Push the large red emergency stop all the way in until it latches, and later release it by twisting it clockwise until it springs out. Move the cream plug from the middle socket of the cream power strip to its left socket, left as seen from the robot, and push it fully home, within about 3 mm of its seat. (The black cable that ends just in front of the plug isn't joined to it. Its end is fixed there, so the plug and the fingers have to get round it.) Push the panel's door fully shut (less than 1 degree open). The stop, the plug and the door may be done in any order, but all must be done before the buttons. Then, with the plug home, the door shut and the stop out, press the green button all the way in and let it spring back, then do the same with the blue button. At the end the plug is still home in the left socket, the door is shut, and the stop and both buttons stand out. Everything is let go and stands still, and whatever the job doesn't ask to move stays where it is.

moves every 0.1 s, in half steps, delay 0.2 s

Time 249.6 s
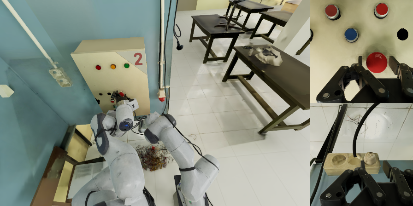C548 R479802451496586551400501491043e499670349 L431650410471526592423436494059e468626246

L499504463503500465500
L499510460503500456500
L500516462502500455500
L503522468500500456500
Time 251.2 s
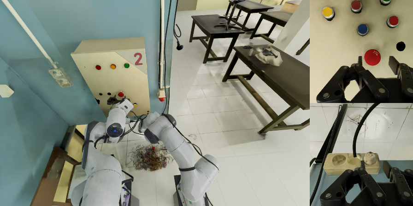C548 R479802451496586551400501491043e499670349 L432649400483532593404474492059e450622233

L501504499
hold
hold
hold
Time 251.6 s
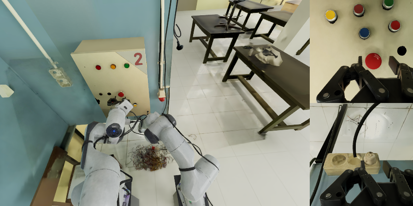C548 R479802451496586551400501491043e499670349 L432651400484534593403476492059e448621233

hold
hold
hold
hold
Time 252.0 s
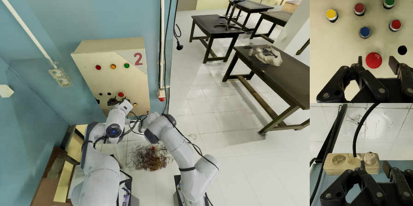C548 R479802451496586551400501491043e499670349 L433650400485533593403477493059e448621233

L483526499494498497460
L470554497489498491460
L469556499489498491460
L468566497486500488460
L468572497485500487474
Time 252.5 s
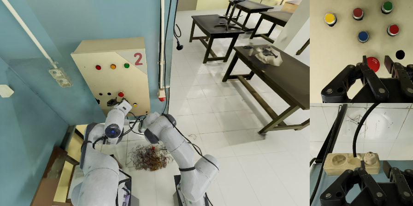C548 R479802451496586551400501491043e499670349 L430654400484536592403479492034e447620234

L475560499486502488486
L472566499486502488500
L469570499485502487500
L475558499488502490500
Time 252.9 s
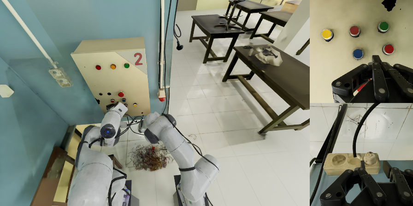C548 R479802451496586551400501491043e499670349 L424664399486543589401485492001e442617236

L473564500486500488500
L472566499488500487500
L476556501489502488500
L476554501490502490500
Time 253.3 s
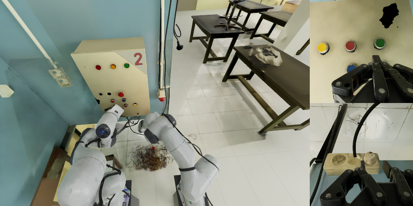C548 R479802451496586551400501491043e499670349 L419674398488551585401492491001e435613241

L482550501489502491500
L484544501490502493500
L486536502492502494500
L491526503494502497500
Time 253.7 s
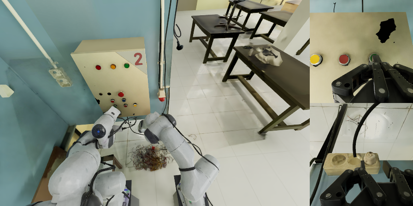C548 R479802451496586551400501491043e499670349 L414683398491556582400498491001e429610245

L495512510
L501502516
L503496521
L503492524
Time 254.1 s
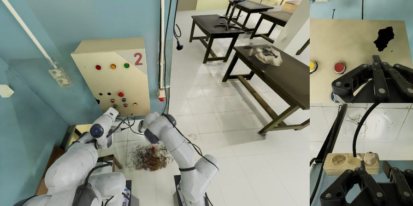C548 R479802451496586551400501491043e499670349 L412688398493559580400501490001e426608249

L502490528
L500488533
L502488531
L500488527
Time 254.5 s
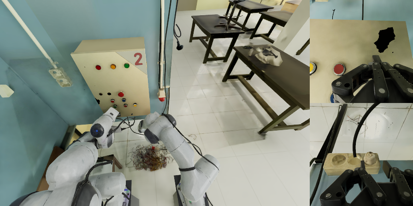C548 R479802451496586551400501491043e499670349 L412689399493559580400501490001e425607251

L501488521
L501486518
L501486516
L501484516
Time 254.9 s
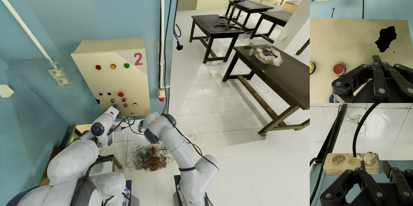C548 R479802451496586551400501491043e499670349 L412689400493560580400501491001e425606253

L501488513
L500494508
L501500504
hold
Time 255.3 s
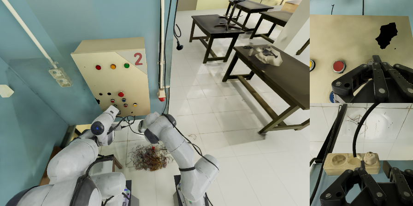C548 R479802451496586551400501491043e499670349 L412687402493559581400501491001e425606254

hold
L497500497
L497500497
hold
